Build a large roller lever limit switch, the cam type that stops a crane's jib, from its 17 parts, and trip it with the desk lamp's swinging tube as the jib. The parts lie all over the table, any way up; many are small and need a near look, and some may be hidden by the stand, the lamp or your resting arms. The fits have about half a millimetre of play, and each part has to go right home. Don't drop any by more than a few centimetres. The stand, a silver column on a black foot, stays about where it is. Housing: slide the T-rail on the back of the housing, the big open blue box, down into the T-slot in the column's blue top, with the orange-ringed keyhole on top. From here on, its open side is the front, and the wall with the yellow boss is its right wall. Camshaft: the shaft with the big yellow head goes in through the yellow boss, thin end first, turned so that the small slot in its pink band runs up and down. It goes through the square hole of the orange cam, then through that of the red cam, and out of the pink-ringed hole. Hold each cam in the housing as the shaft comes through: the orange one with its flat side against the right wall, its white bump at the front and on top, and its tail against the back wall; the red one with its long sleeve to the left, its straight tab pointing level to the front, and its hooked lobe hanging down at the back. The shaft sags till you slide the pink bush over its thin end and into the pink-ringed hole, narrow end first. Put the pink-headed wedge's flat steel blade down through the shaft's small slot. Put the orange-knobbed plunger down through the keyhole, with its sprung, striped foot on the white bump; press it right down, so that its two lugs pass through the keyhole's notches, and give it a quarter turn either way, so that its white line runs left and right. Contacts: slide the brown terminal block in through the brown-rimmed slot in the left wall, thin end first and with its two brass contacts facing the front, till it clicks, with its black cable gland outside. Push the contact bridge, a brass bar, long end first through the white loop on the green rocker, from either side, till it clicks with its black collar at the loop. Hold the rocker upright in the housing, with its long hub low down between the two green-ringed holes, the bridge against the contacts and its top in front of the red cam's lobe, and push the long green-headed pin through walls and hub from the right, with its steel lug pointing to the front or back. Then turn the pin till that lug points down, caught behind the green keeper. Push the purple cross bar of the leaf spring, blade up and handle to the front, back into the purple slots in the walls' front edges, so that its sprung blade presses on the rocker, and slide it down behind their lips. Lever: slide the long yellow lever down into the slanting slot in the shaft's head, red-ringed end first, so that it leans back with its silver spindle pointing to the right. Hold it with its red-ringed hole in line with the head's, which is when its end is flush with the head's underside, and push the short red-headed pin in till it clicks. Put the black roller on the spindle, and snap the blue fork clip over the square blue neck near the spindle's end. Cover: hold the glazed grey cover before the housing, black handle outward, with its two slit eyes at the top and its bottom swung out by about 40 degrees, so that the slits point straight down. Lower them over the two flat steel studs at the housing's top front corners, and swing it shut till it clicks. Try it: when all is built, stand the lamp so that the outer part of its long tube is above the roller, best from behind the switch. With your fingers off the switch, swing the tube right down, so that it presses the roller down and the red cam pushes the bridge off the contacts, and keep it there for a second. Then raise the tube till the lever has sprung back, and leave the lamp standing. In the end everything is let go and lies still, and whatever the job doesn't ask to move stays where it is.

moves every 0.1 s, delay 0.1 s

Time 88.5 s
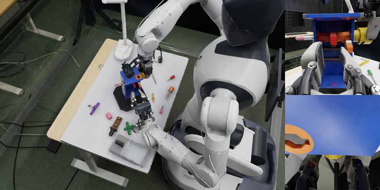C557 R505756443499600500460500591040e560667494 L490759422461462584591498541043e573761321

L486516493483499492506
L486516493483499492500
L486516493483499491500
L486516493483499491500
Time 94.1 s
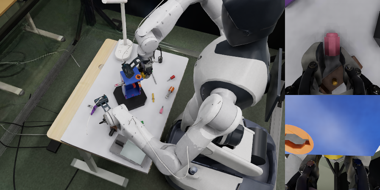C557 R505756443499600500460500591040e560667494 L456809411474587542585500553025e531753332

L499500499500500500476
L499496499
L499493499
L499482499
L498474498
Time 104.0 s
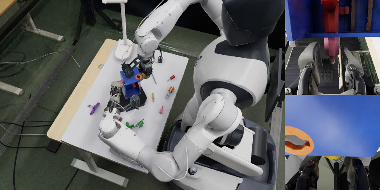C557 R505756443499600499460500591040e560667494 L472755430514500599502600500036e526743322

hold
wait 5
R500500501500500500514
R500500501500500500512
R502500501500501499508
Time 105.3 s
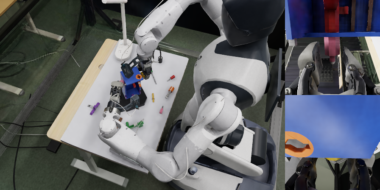C557 R504756443498600499460500592051e560667494 L472754430514500599502600500036e526743322

R503500501
R503500501
R503500501
R503500501
R503500501
R502500501
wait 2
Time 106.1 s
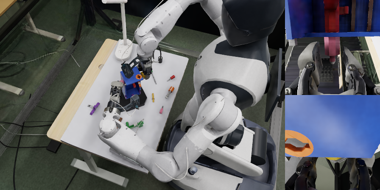C557 R504756443499600499460500592051e560667494 L472754430514500599502600500036e526742321

L499500493
L498500486
L497500482
L497501481
L509505479495497495500
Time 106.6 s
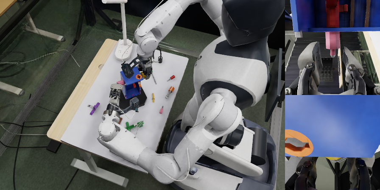C557 R504756443499600499460500592051e560667494 L471754425514499599502600500036e528741317

L520509476490494489500
L519507485492497492500
L521509489492497492500
L524512489490494489500
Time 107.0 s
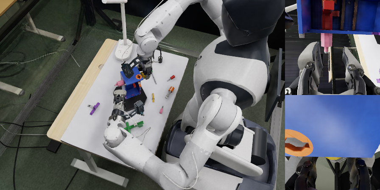C557 R504756443499600499460500592051e560667494 L477757418508508599513599491036e533736308

L531516487487493487500
L533517489487494486500
L533517491487494486500
L532518493487494486500
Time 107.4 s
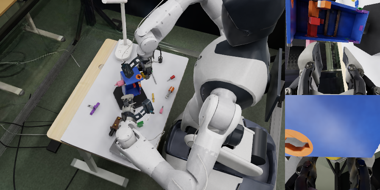C557 R504756443499600499460500592051e560667494 L488764414500527596536590475036e540725298

L533518494488494487500
L532518495488493487500
L532519497487494486500
L532519498487494486500e506493496
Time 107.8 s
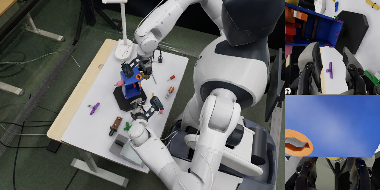C557 R504756443499600499460500592051e560667494 L498770412497542591553578466036e543718293

L530519499488494486500
L529519500489493486500
L527519502488493487500
L528519503488494486500
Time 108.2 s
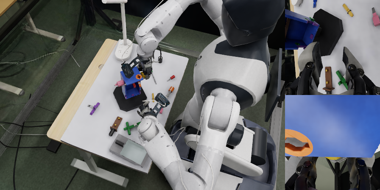C557 R504756443499600499460500592051e560667494 L509779411497558581571558460036e545718293

L526518505489494486500
L523518505489493487500
L522518506489493487500
L520517506490494487500
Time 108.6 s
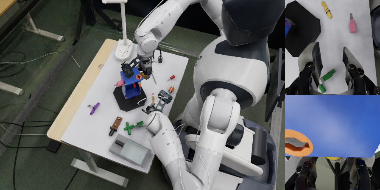C557 R504756443499600499460500592051e560667494 L520788412503574568586533461036e545727296

L512510505494497492500
L508510504494497493500
L508512502493495492500
L508511504494496492500
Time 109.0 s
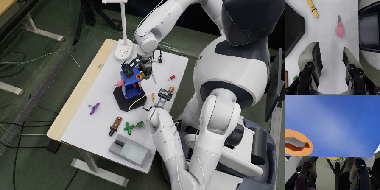C557 R504756443499600499460500592051e560667494 L524793413508579561591520463036e544734300

L505508503496497495500
L502507503496498496500e492504507
L502507502496498495500e491504507
L500507502496498495500
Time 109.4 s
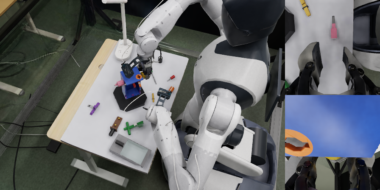C557 R504756443499600499460500592051e560667494 L526796414512583555594509466036e542738304

L501507503496497496500
L500506503496497496500
L502506503497498495500
L500504502498499497500
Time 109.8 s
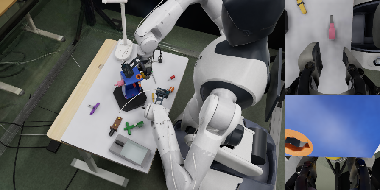C557 R504756443499600499460500592051e560667494 L526799414516585551595501469036e540740307

L500502501
hold
hold
hold
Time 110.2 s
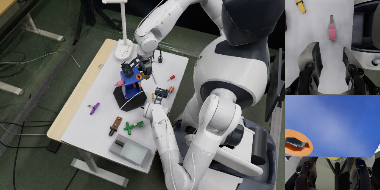C557 R504756443499600499460500592051e560667494 L526799415517585550595500469036e540742309

L502508505500499500494
L503516510499499500494
L506519512499500499495
L505518510
L503513508
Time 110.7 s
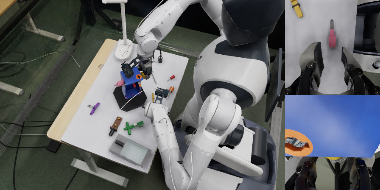C557 R504756443499600499460500592051e560667494 L527806419516585549595500470031e540746312

L503510506
L502507504
L501505502
L501502501
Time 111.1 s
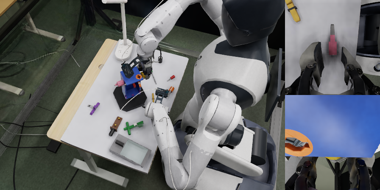C557 R504756443499600499460500592051e560667494 L528809420516585549595499470031e541748314

hold
L501500500500500500469
L501500500500500500469
L501501500500500500481
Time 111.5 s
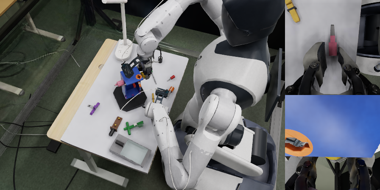C557 R504756443499600499460500592051e560667494 L528809420516585549595499470016e541748314

L501501500500500500488
L501500500500500500488
L501500500500500500488
L501497500
L501493500
L500483500
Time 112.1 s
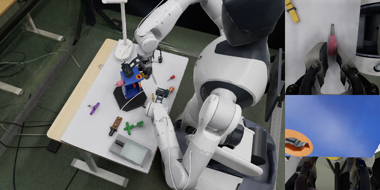C557 R504756443499600499460500592051e560667494 L529808421517585549595499470013e540748314

L498475499
L497482500
L497493500
L498499499
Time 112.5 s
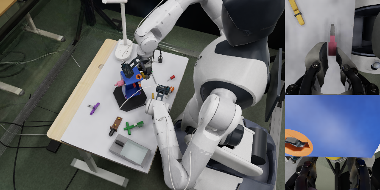C557 R504756443499600499460500592051e560667494 L529802421516585550595499470013e539747314

hold
hold
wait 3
R501493500 L498496505507500504490
R501486500 L496493510514501508490
